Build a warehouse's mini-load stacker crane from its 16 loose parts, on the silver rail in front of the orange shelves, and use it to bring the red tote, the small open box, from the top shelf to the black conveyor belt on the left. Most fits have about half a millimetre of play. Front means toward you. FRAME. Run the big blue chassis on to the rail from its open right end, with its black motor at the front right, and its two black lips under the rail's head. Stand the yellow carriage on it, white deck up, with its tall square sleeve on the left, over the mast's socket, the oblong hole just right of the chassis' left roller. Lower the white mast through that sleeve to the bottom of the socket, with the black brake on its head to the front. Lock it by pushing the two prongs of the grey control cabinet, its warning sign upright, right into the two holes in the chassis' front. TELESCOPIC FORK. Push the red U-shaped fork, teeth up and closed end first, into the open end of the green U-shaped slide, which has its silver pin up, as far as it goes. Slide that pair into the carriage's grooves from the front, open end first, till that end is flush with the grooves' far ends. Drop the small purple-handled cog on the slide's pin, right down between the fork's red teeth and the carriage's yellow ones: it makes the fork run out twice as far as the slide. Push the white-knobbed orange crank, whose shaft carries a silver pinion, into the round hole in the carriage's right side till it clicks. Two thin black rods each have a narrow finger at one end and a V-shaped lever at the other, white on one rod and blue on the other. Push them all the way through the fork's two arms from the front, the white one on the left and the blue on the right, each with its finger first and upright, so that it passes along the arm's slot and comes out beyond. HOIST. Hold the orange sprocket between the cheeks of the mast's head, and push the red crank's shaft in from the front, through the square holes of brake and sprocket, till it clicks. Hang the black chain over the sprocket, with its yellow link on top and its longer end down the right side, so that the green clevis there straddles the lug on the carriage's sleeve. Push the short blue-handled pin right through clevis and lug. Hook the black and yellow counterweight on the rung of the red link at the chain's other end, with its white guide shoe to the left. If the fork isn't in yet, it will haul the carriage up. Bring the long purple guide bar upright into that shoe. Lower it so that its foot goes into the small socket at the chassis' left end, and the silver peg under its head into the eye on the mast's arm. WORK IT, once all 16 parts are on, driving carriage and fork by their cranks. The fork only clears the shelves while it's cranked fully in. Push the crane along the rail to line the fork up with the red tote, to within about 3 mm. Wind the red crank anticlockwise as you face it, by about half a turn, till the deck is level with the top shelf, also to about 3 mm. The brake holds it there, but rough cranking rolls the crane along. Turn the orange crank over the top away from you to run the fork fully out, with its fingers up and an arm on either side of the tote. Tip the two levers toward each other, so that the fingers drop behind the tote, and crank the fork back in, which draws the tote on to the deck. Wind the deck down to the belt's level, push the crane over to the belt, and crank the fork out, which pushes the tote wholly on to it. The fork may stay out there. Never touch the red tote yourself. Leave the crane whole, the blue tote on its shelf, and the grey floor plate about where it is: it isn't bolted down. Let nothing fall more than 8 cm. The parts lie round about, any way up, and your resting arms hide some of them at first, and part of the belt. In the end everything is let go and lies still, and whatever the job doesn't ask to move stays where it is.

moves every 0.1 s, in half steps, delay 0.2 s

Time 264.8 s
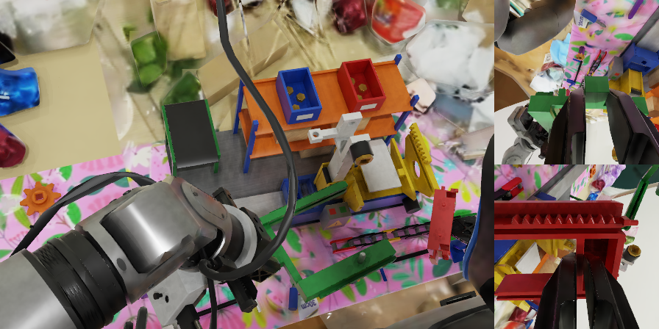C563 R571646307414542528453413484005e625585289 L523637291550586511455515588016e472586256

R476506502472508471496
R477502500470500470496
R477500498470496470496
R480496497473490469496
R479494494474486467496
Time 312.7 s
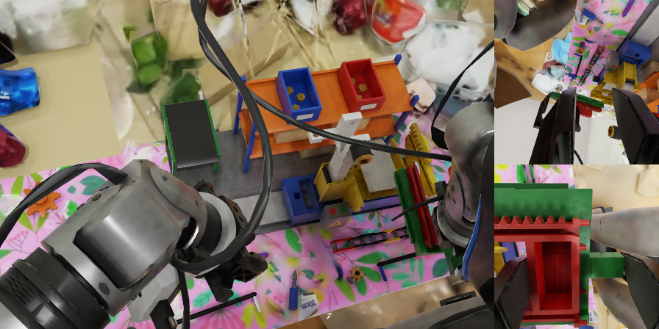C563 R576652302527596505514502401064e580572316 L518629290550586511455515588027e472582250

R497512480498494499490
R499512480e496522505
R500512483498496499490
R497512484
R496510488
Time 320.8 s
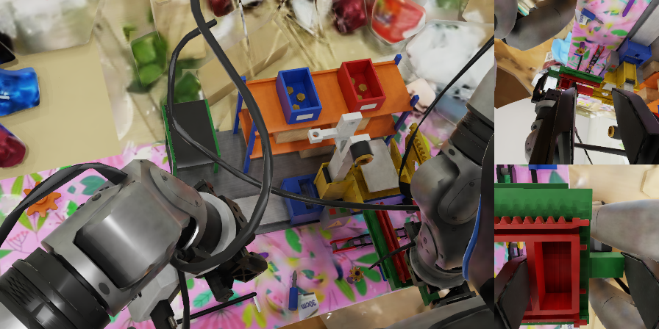C563 R572663297524597508524502403064e574585317 L518629290550586511455515588027e472582250

R498498506
R495498507
R495500507
R497500508
R497500508
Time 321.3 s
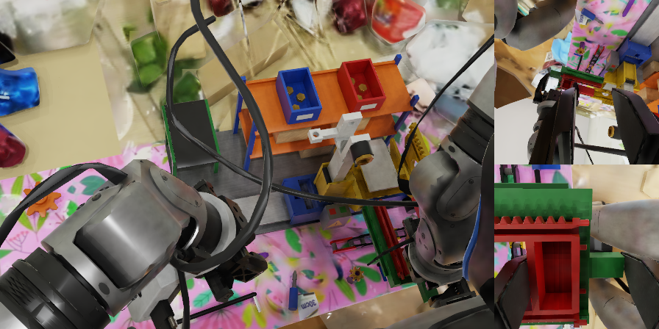C563 R571663298524597508524502403064e574584317 L518629290550586511455515588027e472582250

R498500506
R496500505
R496500505
R497500503
hold
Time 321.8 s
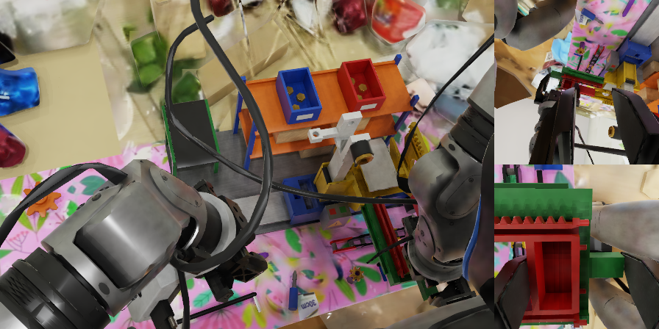C563 R571663299524597508524502403064e574584317 L518629290550586511455515588027e472582250

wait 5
R499500504
R499500504
R499500504
R499500504
R498500506
R498500506
R498500506
R499500504
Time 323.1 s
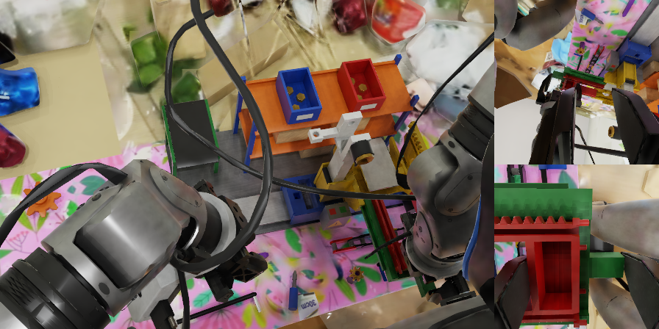C563 R571663300524597508524502403064e574584317 L518629290550586511455515588027e472582250

hold
hold
hold
hold
R500498500
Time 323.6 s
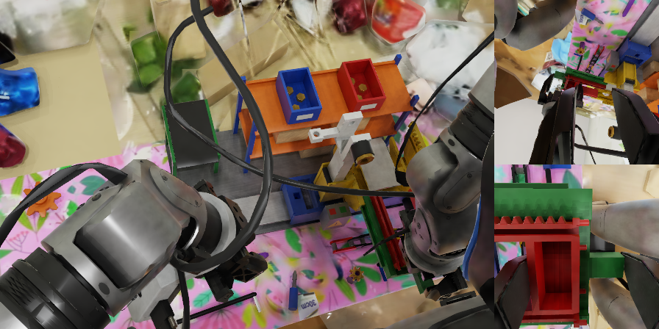C563 R571663301524597508524502403064e574583317 L518629290550586511455515588027e472582250

R499498502
hold
R499500504
R497500508
R497500509
R498500512
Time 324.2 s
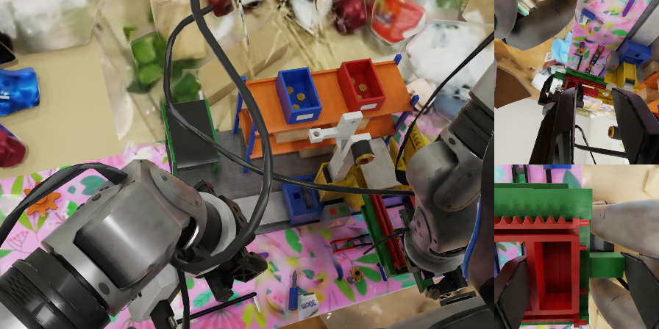C563 R570663301524597507524502403064e574583317 L518629290550586511455515588027e472582250

R499500508
R499500508
R498500510
R498500512503498499490
R498500510
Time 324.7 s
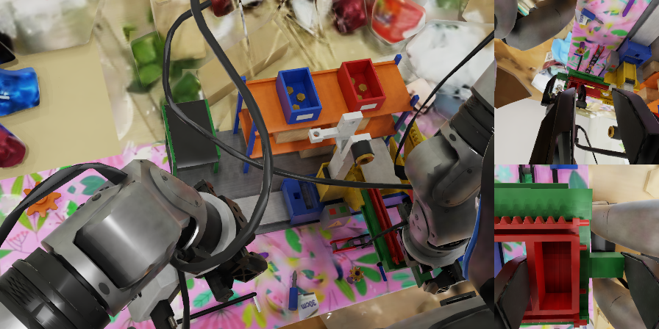C563 R570663303524597507524502403064e575583317 L518629290550586511455515588027e472582250

R498500510
R498498510
R500498513
R500498511
R500500513
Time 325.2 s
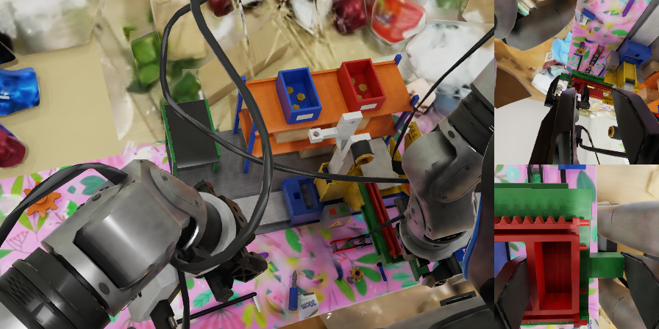C563 R570663305524597508524502403064e575582317 L518629290550586511455515588027e472582250

R500500513502498501490
R499498515
R500498513
R498500512
R498500512
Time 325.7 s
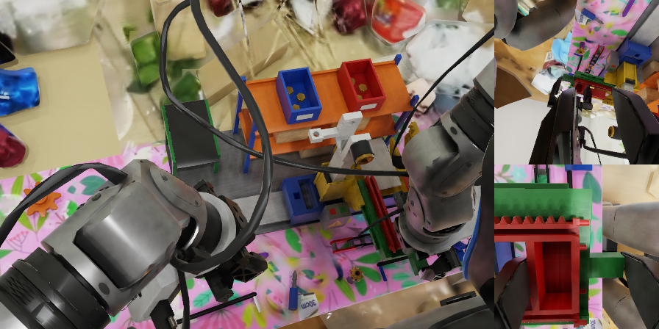C563 R570662306524597508525502403064e575582317 L518629290550586511455515588027e472582250

R498500512
R496500511
R499500508
R498500506
R499500504
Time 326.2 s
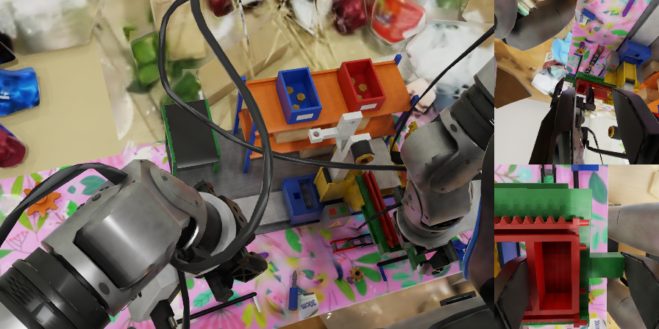C563 R569663308524597508525502403064e575581317 L518629290550586511455515588027e472582250

R499498504
hold
hold
R499500504
R501500504
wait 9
R499500502501498498514
R500500500501498498507
hold
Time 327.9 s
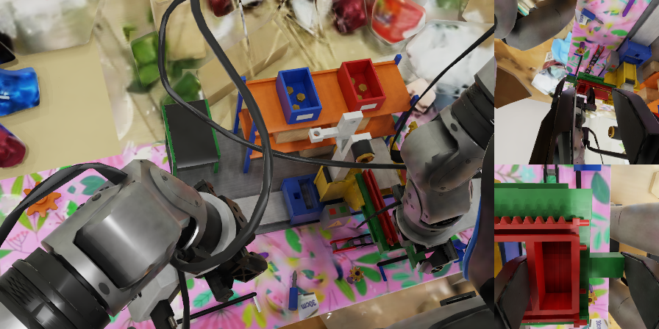C563 R569663308523597509525503403066e575581317 L518629290550586511455515588027e472582250

R502500494
R502500494
R502500494
R502500494
R502502494
R502502494
R503502492
R503502492
R503502492
R502502494
R502502494
R502500494
R502500494
R502500494
R502502494
R502502494
R502500494
R502500494
R502500494
R501502496
R501502496
R501502496
R501500496
R501500496
R501502496
hold
hold
R501500496
R501500496
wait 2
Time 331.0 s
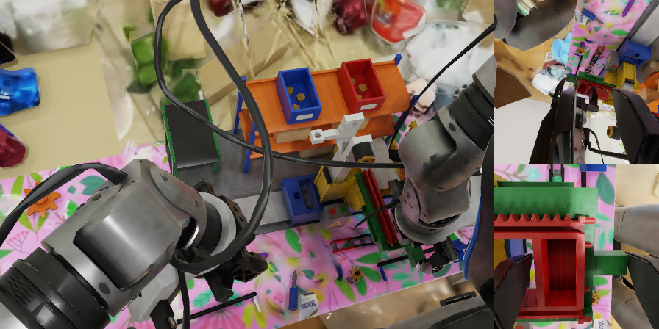C563 R569662309524597510526504404070e575581317 L518629290550586511455515588027e472582250

R500500500
R499500504
R497500508
R496500511
R495500513
R495500515
R495500513
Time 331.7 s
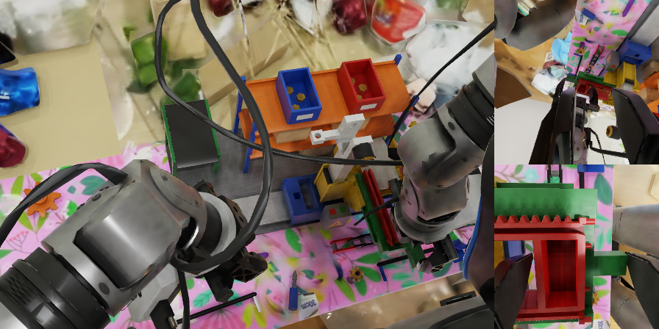C563 R569662309525597508526501403070e575581317 L518629290550586511455515588027e472582250

R495500515
R493500519
R492500521506498502500
R492498521508498503500
R492498523508498503500
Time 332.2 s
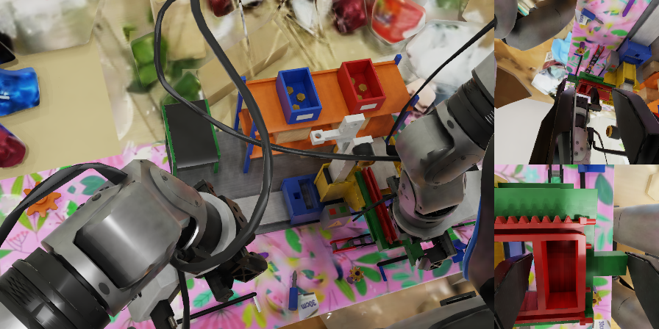C563 R569663310525597506525499403070e575581317 L518629290550586511455515588027e472582250

R490498526508498503500
R491500524505498504500
R492500523507498505500
R494498517
R495498515
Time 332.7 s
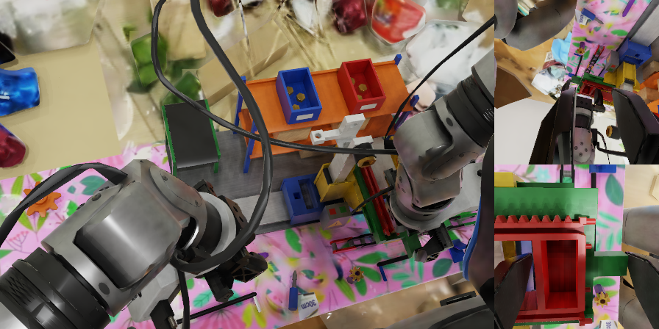C563 R568663313524597509527502404070e575581317 L518629290550586511455515588027e472582250

R494498517
R495500513
R495500513
R495500515
R495500515
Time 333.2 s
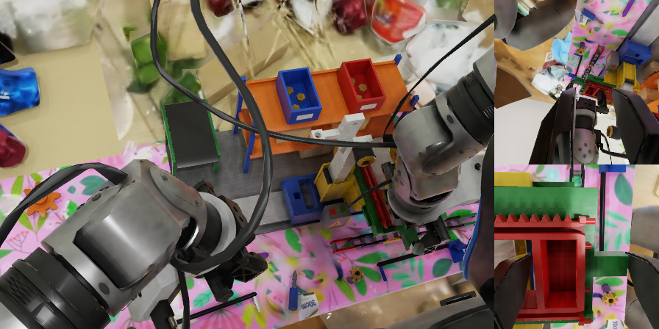C563 R568663315524597509526502404070e575580317 L518629290550586511455515588027e472582250

R495500513
R495500513
R495498515
R494498517
R493498512
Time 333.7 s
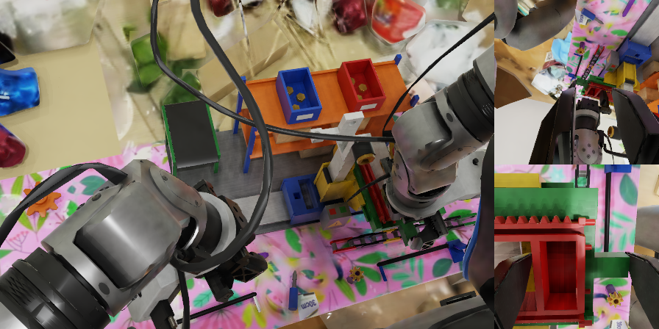C563 R567663316524597509526502404070e575580317 L518629290550586511455515588027e472582250

R493500512
R495500515
R494500517
R495500513
R495498513
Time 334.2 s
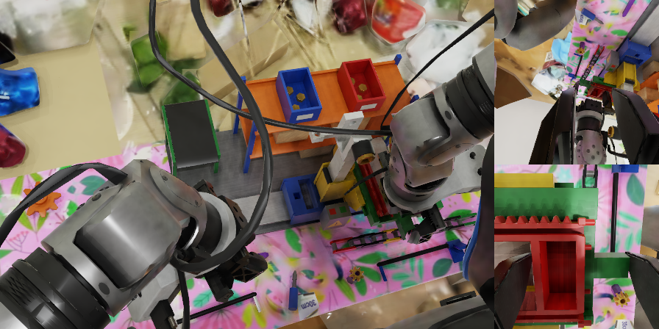C563 R567663318524597509526502403070e574580317 L518629290550586511455515588027e472582250

R493498512
R493498514
R495500515
R495500513
R495500509
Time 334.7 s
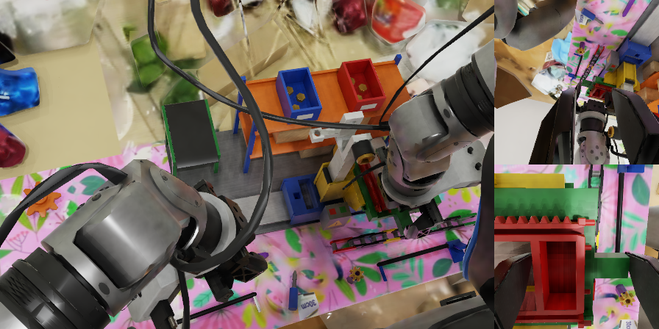C563 R566663320524597509526502403070e574580317 L518629290550586511455515588027e472582250

R495498507
R495498507
R496498505
R498500506
R496500505
R496498505
R496498505
R498500506
R498500506
R496498505
R496498505
R498498506
R498500506
R498500506
R496498505
R496498505
R498498506
R496498505
R496498505
R496500505
R496500505
R496498505
R498498506
R498500506
R497500509
R497498509
R495498507
R496498505
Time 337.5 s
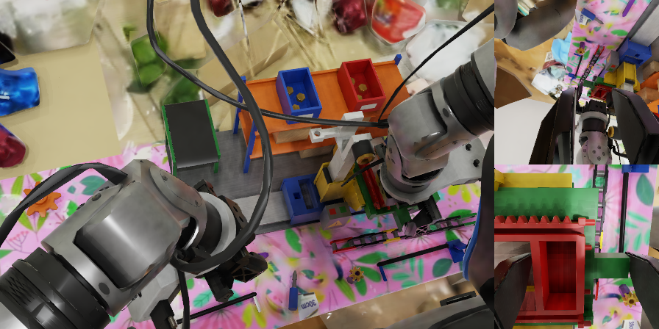C563 R566663321524597509526502404070e574580317 L518629290550586511455515588027e472582250

R496498505
R496500505
R496498505
R496498505
R496498505
R496498505
R496498505
R496500505
R499500504
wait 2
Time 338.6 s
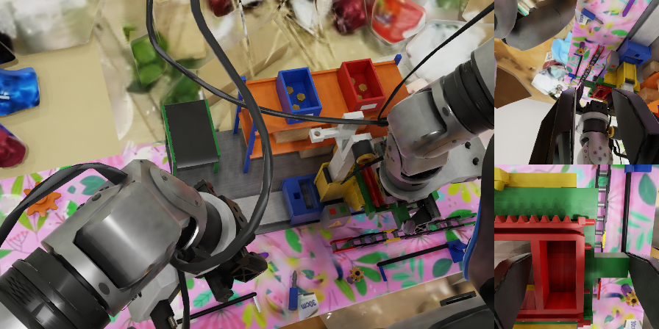C563 R566663321523597510526503404070e574580317 L518629290550586511455515588027e472582250

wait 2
R501498498
R502496494
R498486493
R496476492
R496480492
R495480490
R493476489
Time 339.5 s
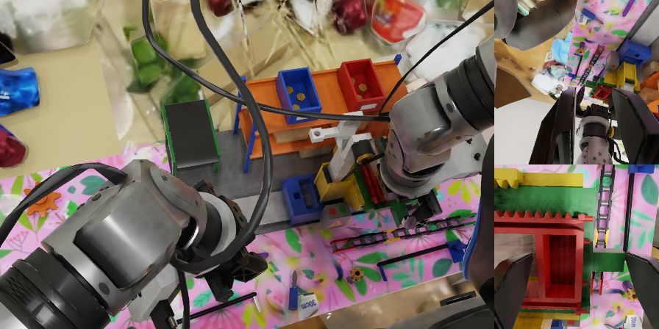C563 R565659322523597512528505404070e574577316 L518629290550586511455515588027e472582250

R493468489
R494470487
R504482489492516505500
R512492490486530514500
R516496491486538521500
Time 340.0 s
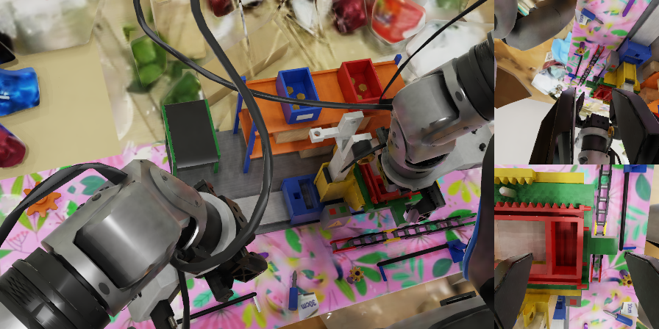C563 R564654321522597511526505403070e576573316 L518629290550586511455515588027e472582250

R517498487484538520500
R514500486488530515500 L505500510499494502500
R509502488490522511500 L511502521496490505500
R506502489493518508500 L516502527494484506500
R505502491493518508500 L513502528493482508500
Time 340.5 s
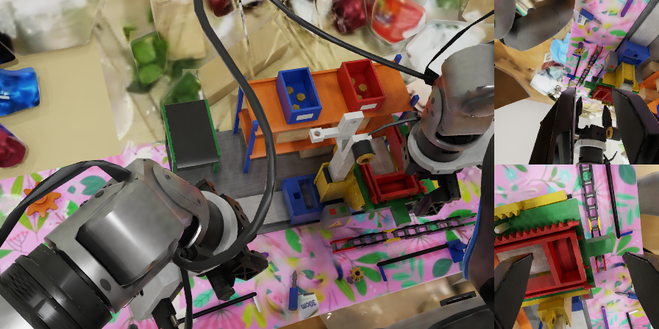C563 R568652322510599500500500400070e586571315 L519629292549587512453515587027e472582253

R505502491493516508500 L510500525494482506500
R507502492493518508500 L513504524493482508510
R507500492493520508500 L516508521493480508510
R508500490493522508500 L519512518491480507505
R505500491493522508500 L519512518489478507500
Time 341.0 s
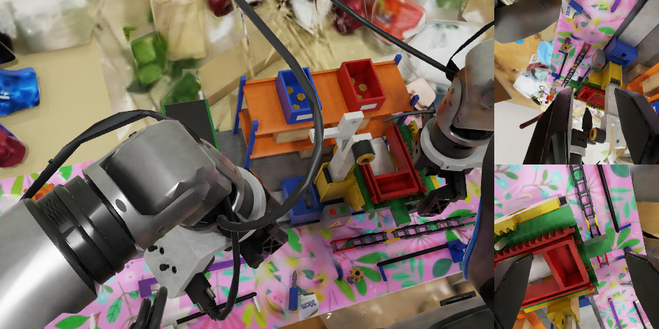C563 R570652322504600497487497401070e591571315 L523630298542590514443514581036e474583264

R503502491494514506500 L513508511492484505500
R503502492495514507500 L516510510492484505500
R506500494495518507500 L517512512494484506500
R507500492495522507500 L525514513494482506500
R507500492494522506500 L522514515494478506500
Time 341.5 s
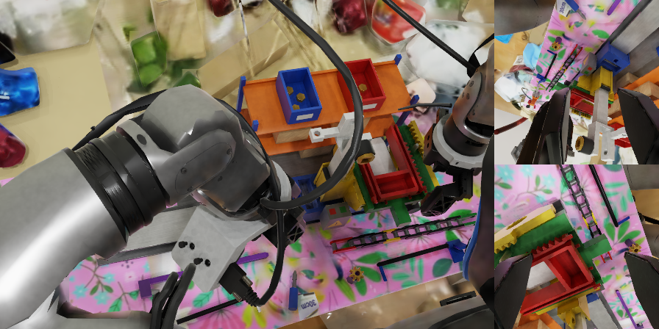C563 R571651322498600495475494403070e595571313 L527633301535593513433515572036e477583272

R503502492494514506500 L517510511494484504500
R503502492494514506500 L516510510494484504500
R505502493495518507500 L518514509494484506500
R506500496495522507500 L524516509494482506500
R506500494495522507500 L522516510494480506500
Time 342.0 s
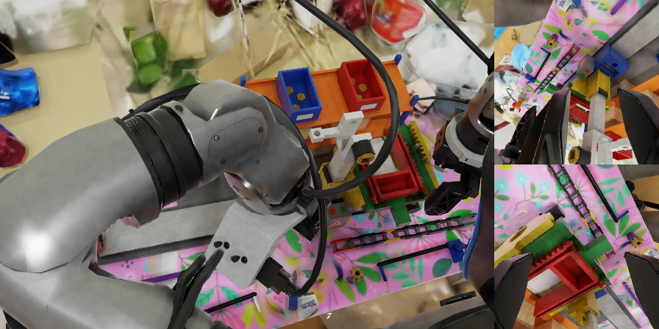C563 R573651322493600493463491407070e599571312 L531637303528595513424514563036e481583279

R502500494496516505500 L516512510496484505500
R504500495496516505500 L516512508496484505500
R503502492496518505500 L519514507495484507500
R506500494496520505500 L523518506494482506500
R505500493496520505500 L523518506495480507500
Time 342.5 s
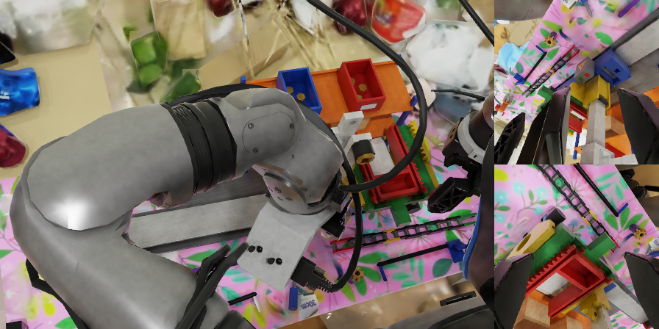C563 R575651322489599493452489413070e603571310 L535641305522597511417513554036e486584285

R503500492496518505500 L519516505495482507500
R503502492496518505500 L518518502494484506500
R503502492494518504500 L518520502494484506500
R503500492494518504500 L521522501495482507500
R505500493496518505500 L521522501495482507500
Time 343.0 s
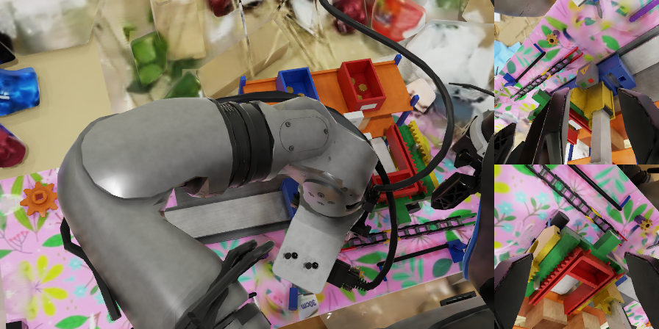C563 R577650322486599495441487421070e606572308 L540646305516598509411511544036e492586290

R506500496496520505500 L522520499495482507500
R502502494497514503500 L513512500496486505500
R500502494497512503500 L513514500496488505500
R502502494497514503500 L515518499496488505500
R503500492496516505500 L520522497496486505500
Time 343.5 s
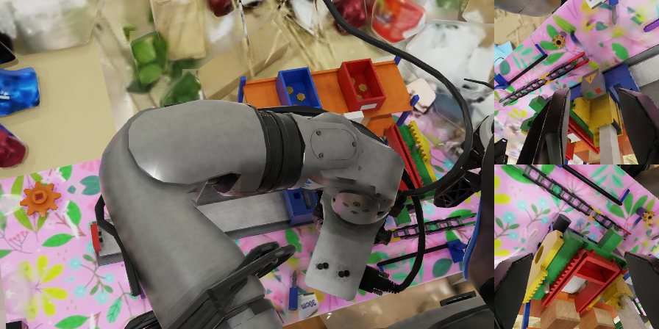C563 R578650322483598496433485428070e608572307 L544651305511599507406508533036e497590294

R503500492494516504500 L518522496495484507500
R503500492495516502500 L518522496495484507500
R503502492495516502500e513510492 L518520498496486505500
R502502494497516503500e514510490 L517520495496486505500
R499498497499514504500 L515520493496488505500
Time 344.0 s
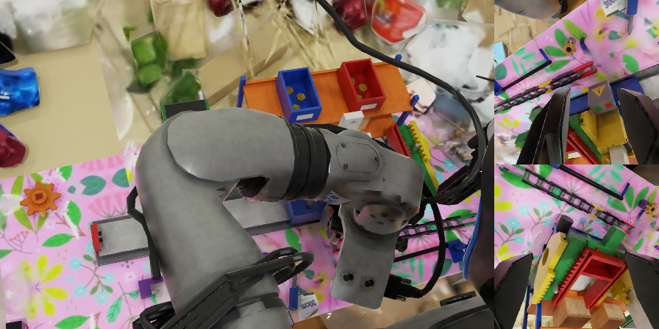C563 R580650322481598497425484436070e610572305 L549656304506600504403505524036e503594296

R496494501499514504500 L516520491498488506500
R497496497497514503500 L516522491498488506500
R498498495497514503500 L516522491498488506500
R499498496497514503500 L516522491496488505500
R499500496497512503500 L513518492496490505500
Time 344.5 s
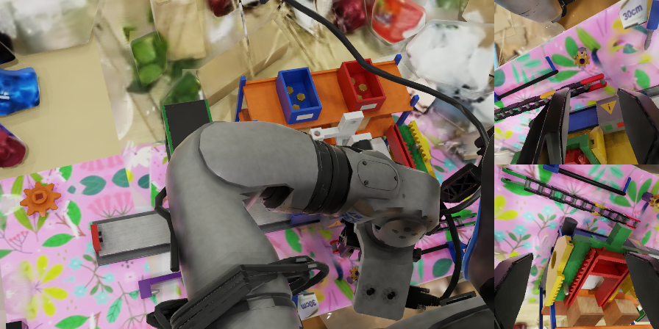C563 R582649322480598499419483444070e613573303 L553662301502600502401502516036e508599297

R498500495497510503500 L508512495499492504500
R504500495497522503500 L504504499
R510498495496536505500
R513496494494544504500
R513498492492544504500
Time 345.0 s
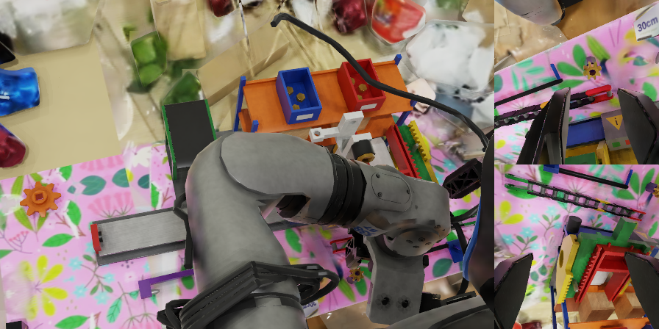C563 R584649323479598503412482456070e615573301 L555665301500600501401500510036e511601297

R505500491492530504500
R505500493495528502500
R506498494495528502500
R506498494495530502500
R504498495495528502500
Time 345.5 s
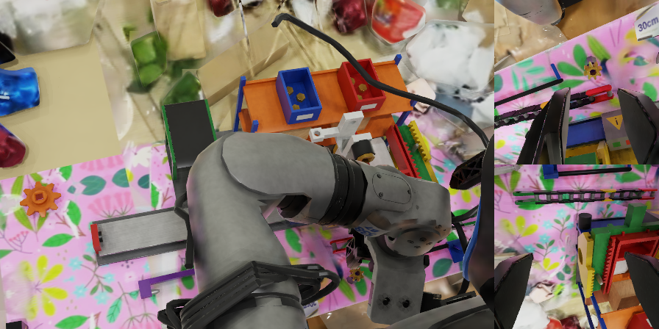C563 R587648323479598507404481481070e618573297 L555665300500600500401500510036e511601297

R504498495495526502500
R504498495496526501500
R504500495496522501500
R502500494495522502500
R504498495493524502500
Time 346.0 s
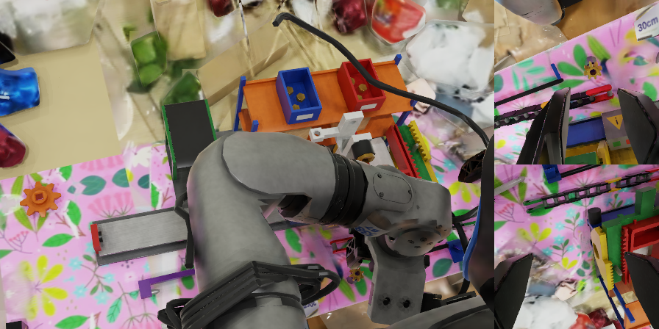C563 R590648323481598509402481500070e620573294 L555665300500600500401500510036e511601297

R506498494494526500500
R504498495494522500500
R504498495496522501500
R504498495496524501500
R504500495494526500500
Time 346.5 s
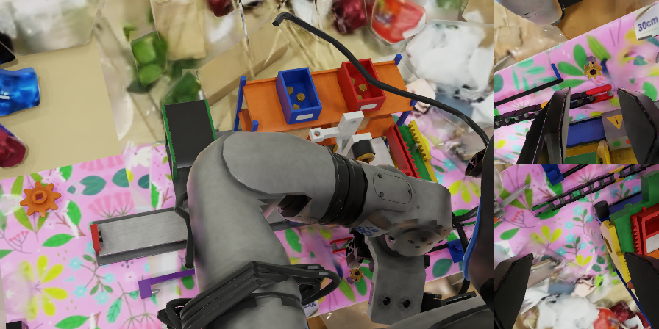C563 R592647323484598510403482516070e621573292 L555665300500600501401500510036e511601297

R502500494493522502500
R499500496495514502500
R498500495497506503500
R496500494
R496500494
